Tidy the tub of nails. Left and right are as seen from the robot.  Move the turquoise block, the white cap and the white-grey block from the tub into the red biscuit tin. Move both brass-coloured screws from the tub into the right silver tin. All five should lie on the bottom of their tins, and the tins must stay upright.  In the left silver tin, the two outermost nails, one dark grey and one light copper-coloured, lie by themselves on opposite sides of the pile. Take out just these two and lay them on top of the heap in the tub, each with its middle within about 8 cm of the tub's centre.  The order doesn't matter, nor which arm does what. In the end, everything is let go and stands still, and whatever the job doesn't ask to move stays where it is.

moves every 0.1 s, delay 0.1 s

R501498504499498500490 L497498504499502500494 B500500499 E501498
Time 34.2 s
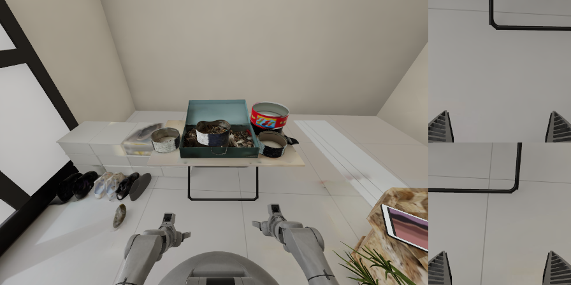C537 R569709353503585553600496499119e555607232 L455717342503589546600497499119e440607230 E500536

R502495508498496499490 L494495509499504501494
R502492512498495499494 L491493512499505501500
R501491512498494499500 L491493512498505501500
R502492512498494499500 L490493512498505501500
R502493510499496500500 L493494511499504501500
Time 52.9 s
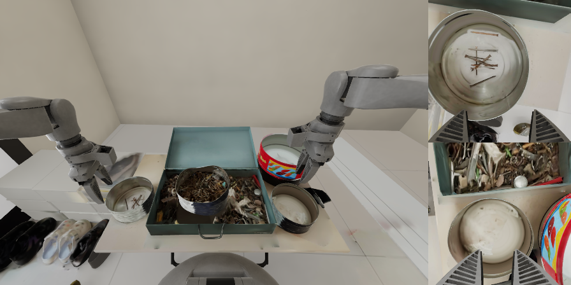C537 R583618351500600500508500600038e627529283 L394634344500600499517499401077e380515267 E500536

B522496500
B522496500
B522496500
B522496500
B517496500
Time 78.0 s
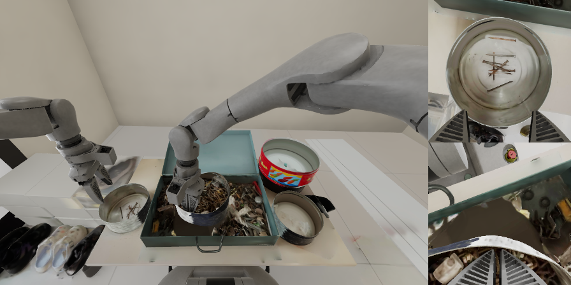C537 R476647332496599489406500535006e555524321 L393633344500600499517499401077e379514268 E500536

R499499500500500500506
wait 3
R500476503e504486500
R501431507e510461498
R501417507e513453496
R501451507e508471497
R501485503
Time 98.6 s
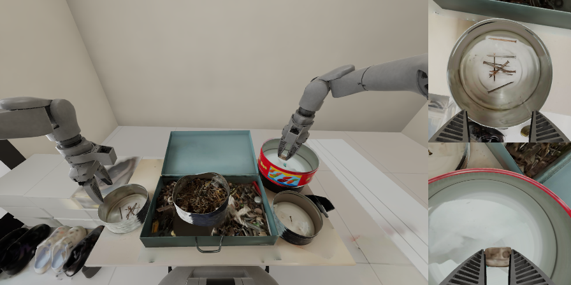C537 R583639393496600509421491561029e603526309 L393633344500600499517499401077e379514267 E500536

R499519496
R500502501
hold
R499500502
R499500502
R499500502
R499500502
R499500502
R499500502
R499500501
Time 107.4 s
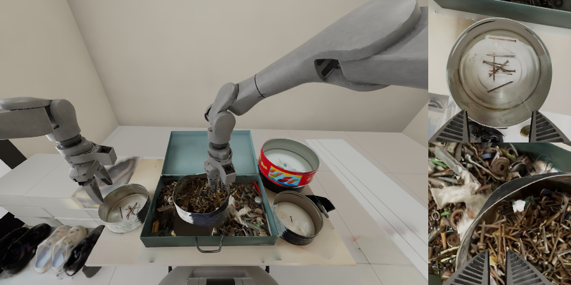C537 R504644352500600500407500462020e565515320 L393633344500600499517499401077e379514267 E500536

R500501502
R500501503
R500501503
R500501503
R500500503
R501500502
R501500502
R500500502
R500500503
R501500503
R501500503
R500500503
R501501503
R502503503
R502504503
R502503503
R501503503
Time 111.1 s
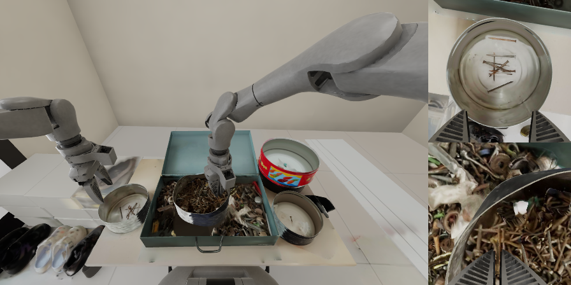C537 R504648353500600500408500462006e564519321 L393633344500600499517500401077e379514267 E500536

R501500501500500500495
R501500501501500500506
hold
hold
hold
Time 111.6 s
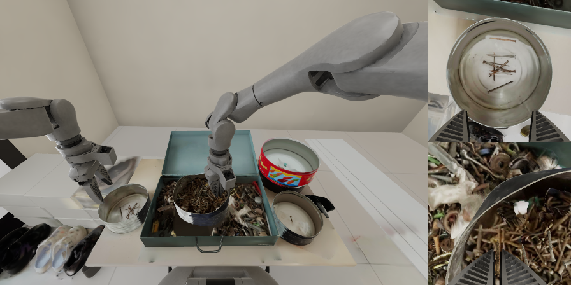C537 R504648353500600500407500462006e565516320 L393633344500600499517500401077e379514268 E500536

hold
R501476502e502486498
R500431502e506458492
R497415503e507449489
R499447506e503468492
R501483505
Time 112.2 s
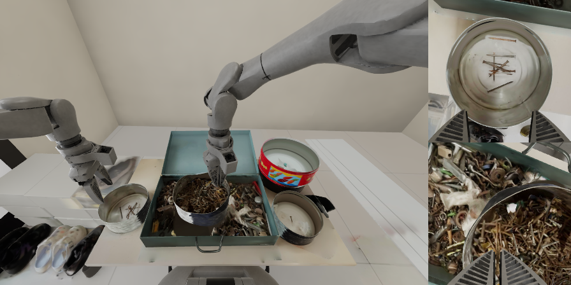C537 R503625352500600500407500462006e566506319 L393633344500600499517499401077e379514267 E500536

R500497501
hold
hold
R500498501
R500498501
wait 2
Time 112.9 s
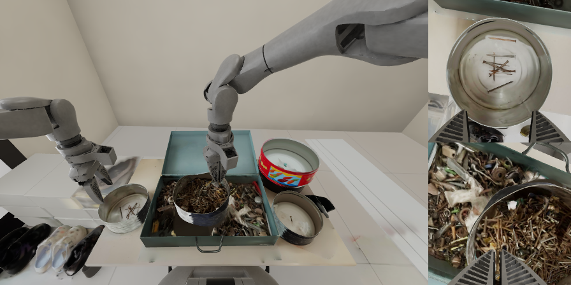C537 R503624353500600501407500462006e568504318 L393633344500600499517499401077e379514267 E500536

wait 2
R507501503500501500500e504501500
R527503511501505499500e516499498
R555507519502509497500e533498495
R577509523504514497500e548497490
R592513518504517497500e559498483
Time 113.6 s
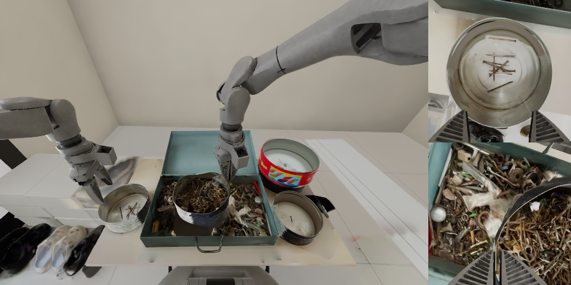C537 R522627358504600502404504472006e579504315 L393633344500600499517499401077e379514267 E500536

R599516507503519498500e565500476
R595520492501519500500e567505469
R583523479501519502500e564509463
R565525469500518503500e558513459
R546524464499515505500e549516460
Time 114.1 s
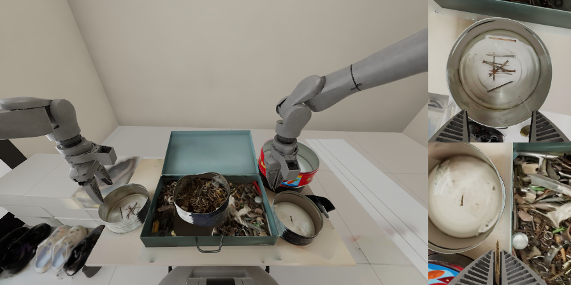C537 R567638351506600502400506503006e606506302 L393633344500600499517499401077e379514267 E500536

R532522465499513505500e539516463
R517517472500510505500e528514469
R507510484501506503500e517509481
R502504495e507505492
R501501502
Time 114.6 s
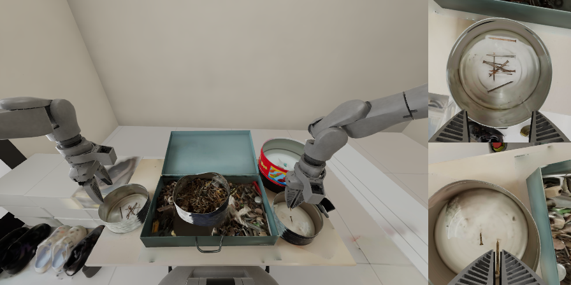C537 R575645339500600500401500517006e620512289 L393633344500600499517499401077e379514267 E500536

R502501503
R502500503
R502500503
R502501503
R502501503
R502500503
R502500503
R502501503
R502501503
R502500503
R502500503
R502501503
R503514504e498507505
R503545505e493523516
R501571502e489537523
R500566494e489536519
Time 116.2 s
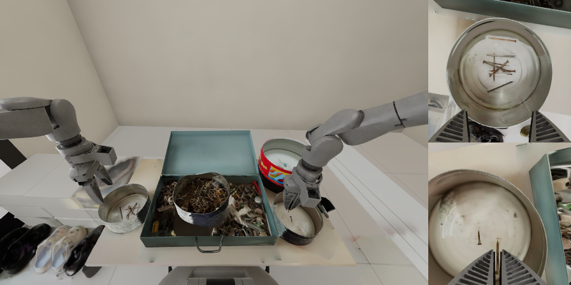C537 R576659341500600501401500517006e619516292 L393633344500600499517499401077e379514267 E500536

R500536492e494520510
R499512498
R500502503
R500501503
R499501503
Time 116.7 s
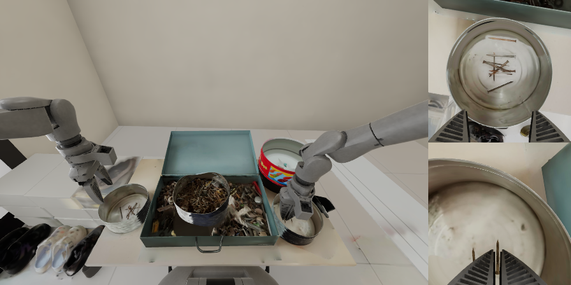C537 R576668339501600500402501517006e617523296 L393633344500600499517499401077e379514267 E500536

R499501503
R500501503
R500501503
R499501503
R499501503
R500501503
R500501503
R500501503
R499501503
R499501503500500501514
R500500502500500500514
R500500500500499500510
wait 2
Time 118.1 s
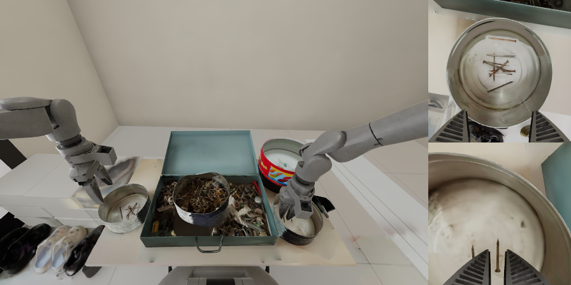C537 R576668339500600500401500517018e617522295 L393633344500600499517499401077e379514267 E500536

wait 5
R501486501e503492496
R501454503500501500500e508476487
R502429502e512464477
R499436504e511469478
R499467504e505484488
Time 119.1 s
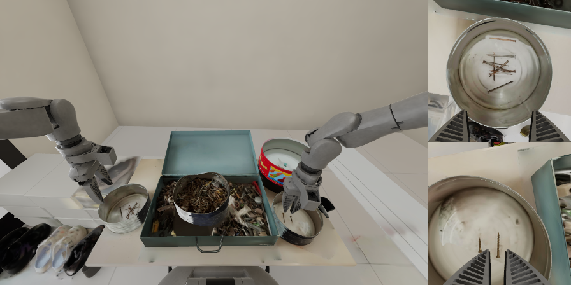C537 R576651339500600499401500517018e620516291 L393633344500600499517499401077e379514267 E500536

R501490502
R502499499
R501500499
R501500498
R502500498
R502500499
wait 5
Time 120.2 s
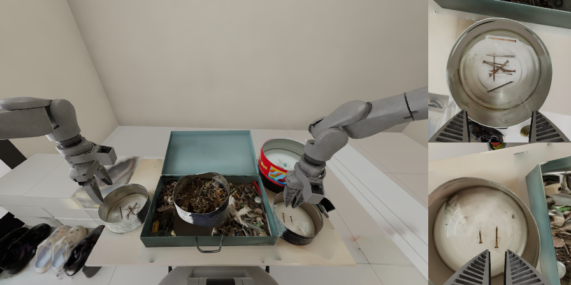C537 R576646340500600500401500517018e620512289 L393633344500600499517499401077e379514267 E500536

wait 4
R500499502500499499500e498499502
R500495508499497498500e492496510
R496489517499494496500e483492521
R488484524498491494500e472490531
R476481528497488493500e461491539
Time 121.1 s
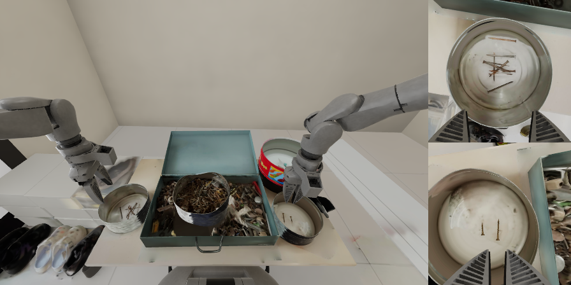C537 R574641345505600499401505511018e613510296 L393633344500600499517499401077e379514267 E500536

R461480528497485493500e452493542
R443480523496483495500e443496542
R425481514495481497500e436501539
R411484503495480499500e432506534
R403488490494479501500e431510527
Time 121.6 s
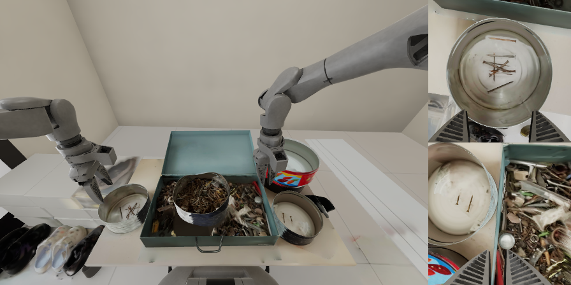C537 R548630356512599496402511486018e591507312 L393633344500600499517499401077e379514267 E500536

R402490477493480503500e432513520
R409492468493481504500e438515512
R422494466493484504500e448515507
R440496469494487503500e459513503
R463499478497492502500e475508501
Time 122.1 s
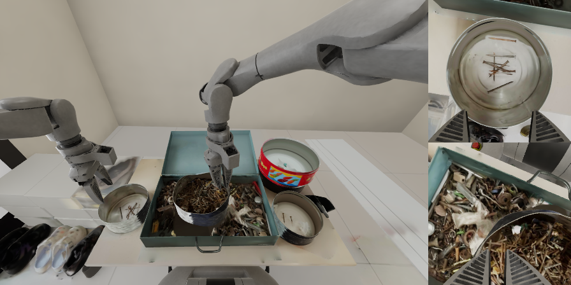C537 R502624343508599487411502455018e562512320 L393633344500600499517499401077e379514267 E500536

R484501489499496501500e490504500
R495501496
R497501498
R498501499
R498501499
R498501499
R498501499
R498501499
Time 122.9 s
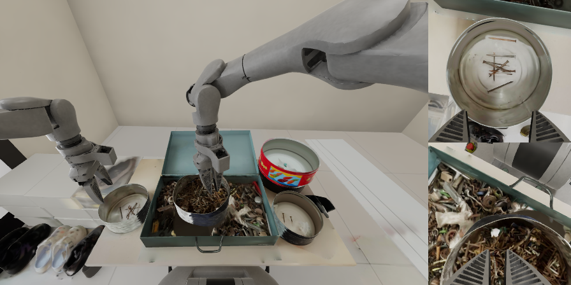C537 R499624340508599487412501452018e557514320 L393633344500600499517499401077e379514267 E500536

hold
hold
hold
R499500500500501500516
R499500500500501500516
R500500500499500500510
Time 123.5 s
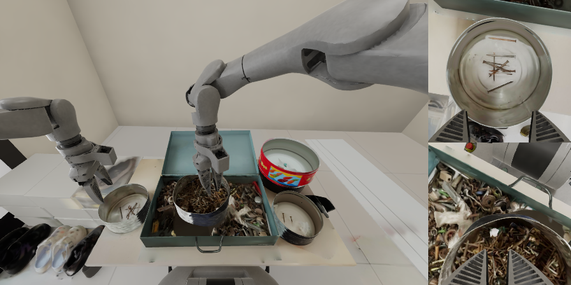C537 R498624340508599487412501452031e557514320 L393633344500600499517499401077e379514267 E500536

hold
hold
R500500498
R500499498
hold
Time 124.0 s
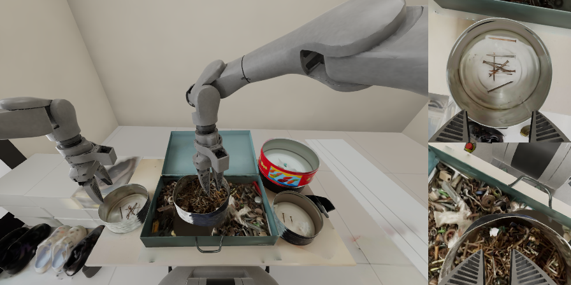C537 R498624340508599486412500452032e557515320 L393633344500600499517499401077e379514267 E500536

hold
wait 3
R503513499e503505501
R508540495e506519503
R511562490e510531504
R508555487e509529503
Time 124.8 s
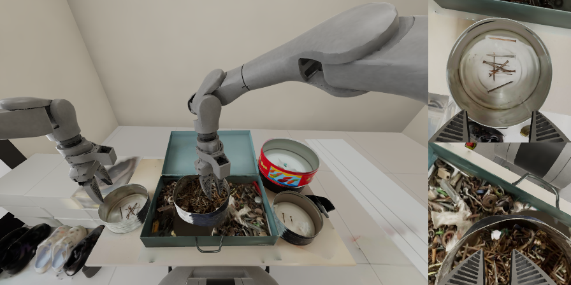C537 R501637339508599487413501451032e558519321 L393633344500600499517499401077e379514267 E500536

R503528490e505516501
R500509497
R500502501
R500501502
hold
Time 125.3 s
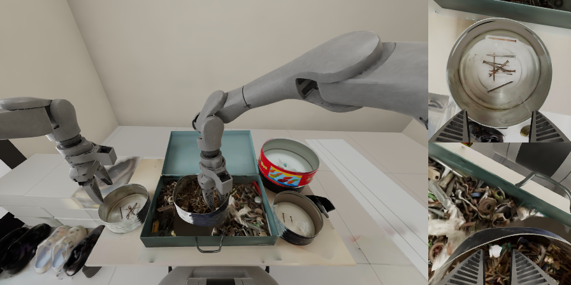C537 R502644337508599486412500452032e559525321 L393633344500600499517499401077e379514267 E500536

R499501502
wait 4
R500502501
R500503501
R500503500
R500503500
R500503500
R500503500
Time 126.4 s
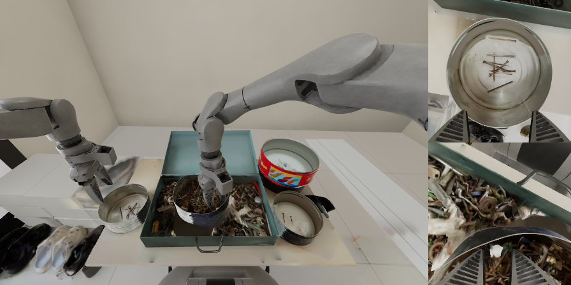C537 R502645337508599486412500452032e559526321 L393633344500600499517499401077e379514267 E500536

R501503500
R501504500
R501503500
R500503500
R501503500
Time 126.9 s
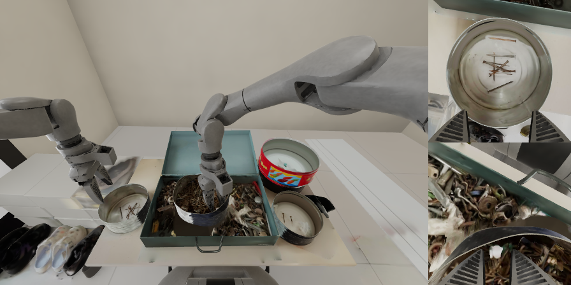C537 R502646337508599486412500452032e559526321 L393633344500600499517499401077e379514267 E500536

R501503500
R501503500
R501503500
R501503500
R501502500501500500495
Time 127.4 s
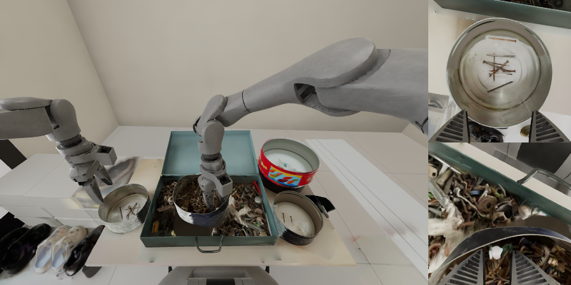C537 R502647336508599486412500452032e559527321 L393633344500600499517499401077e379514267 E500536

R501501500501500500495
R501501500500500500492
R502501501500500500492
R502501500500500500492
R502501499500500500492
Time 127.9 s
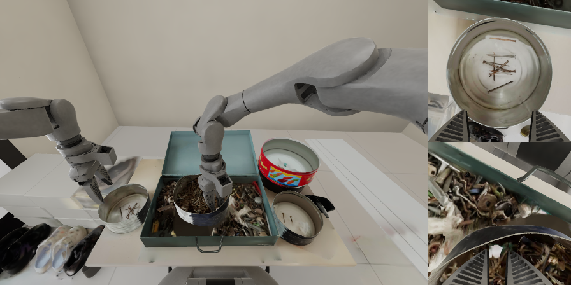C537 R502647337507599487412500452020e560527321 L393633344500600499517500401077e379514267 E500536

R501500499500500500492
R501500499499500500493
R501500499499500500495
R501500499500500500495
R501500498500500500506
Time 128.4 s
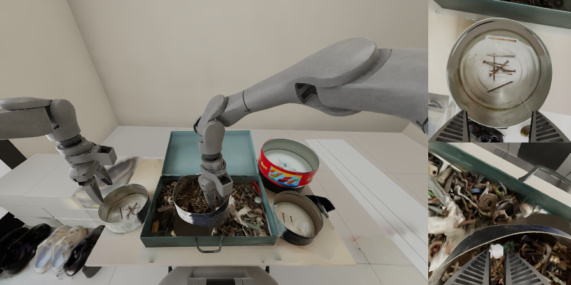C537 R502647337507599486412500452017e560527321 L393633344500600499517500401077e379514268 E500536

hold
hold
hold
R500479503e499488500
R497440507e499464498
R496428508e499458496
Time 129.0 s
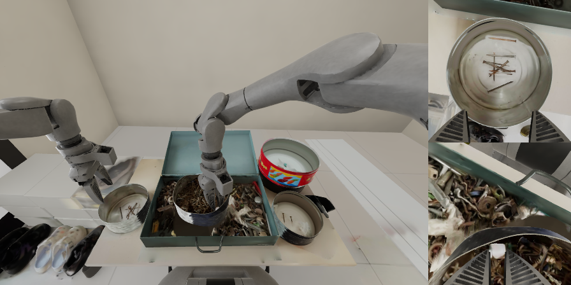C537 R502638337507599485412499453017e560523321 L393633344500600499517499401077e379514267 E500536

R496456507e498474497
R500486504
R500498500
R500499499
hold
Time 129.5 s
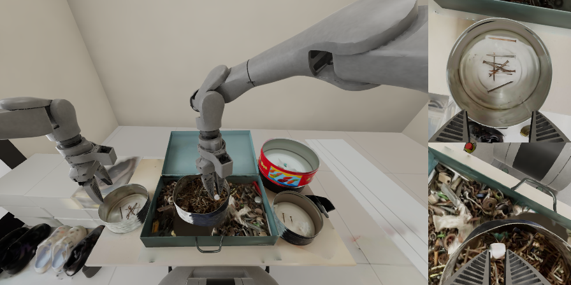C537 R501627339507599487412500452017e563515320 L393633344500600499517499401077e379514267 E500536

R506497508500502500500e504500500
R523493531502510501500e519500500
R550488558505519502500e540500498
R580484576508528502500e558500493
R606483581509533502500e568502487
R625484573508536502500e571505479
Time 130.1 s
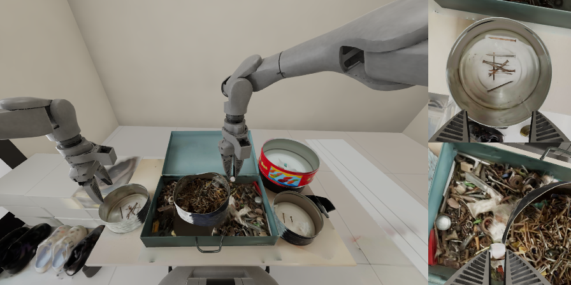C537 R528622365501600494401500484017e579515317 L393633344500600499517499401077e379514267 E500536

R633488554507536502500e567508474
R627494532505532501500e559509471
R604498515503526501500e545509473
R567499505502517500500e527506482
R530499500501507500500e512502491
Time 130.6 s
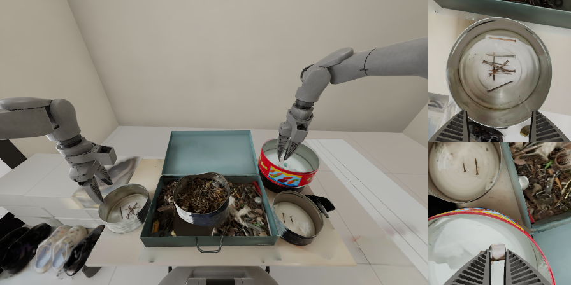C537 R581619381498600502405497532017e604518308 L394633344500600499517499401077e379514268 E500536

R509499500
hold
hold
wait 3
R500516501e498508503
R500551501e495525506
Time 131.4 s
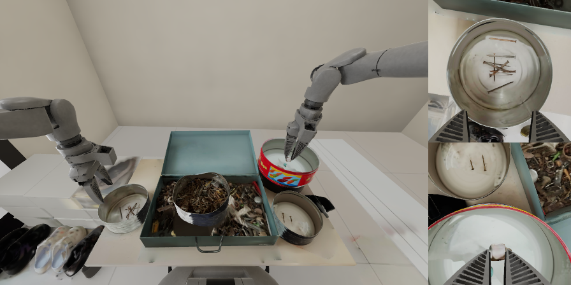C537 R583620382498600503406497533017e606521306 L393633344500600499517499401077e379514267 E500536

R499580499e492540508
R497572495e492537506
R497538495e495520503
R497512499
R498502502
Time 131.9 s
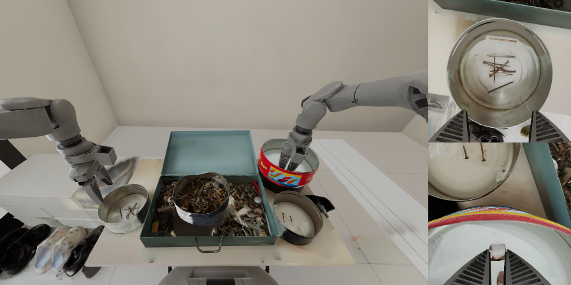C537 R584644381498600503406497533017e604531308 L393633344500600499517499401077e379514267 E500536

R498501501
R498501501
R498501501
R498500501
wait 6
R500501500500500500518
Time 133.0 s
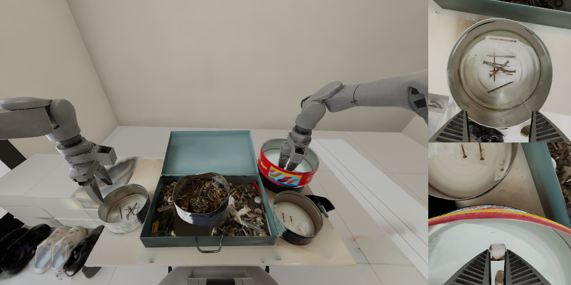C537 R583644381498600503406497534017e604531308 L393633344500600499517499401077e379514267 E500536

R500501500500500500518
R500500500500500500512
hold
hold
hold
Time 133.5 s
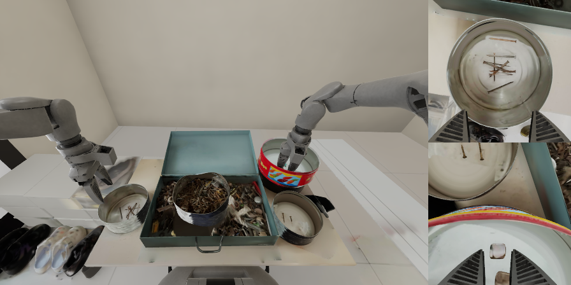C537 R583644381498600503406497534033e604530308 L393633344500600499517499401077e379514267 E500536

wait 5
R500483501e501492500
R501444502e504474497
R500412502e507459494
R501420502e505463493
R502459501e503481496
R503489499
